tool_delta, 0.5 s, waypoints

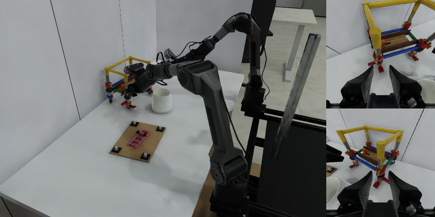R -36 530 1127, -91 42 -2, -3 0 100, 41. L -128 537 957, -46 70 54, 76 0 65, 41. Camera 643, 0 55 84, 100 0 0

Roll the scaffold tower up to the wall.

R500500500500500500501 L521499487514503486501
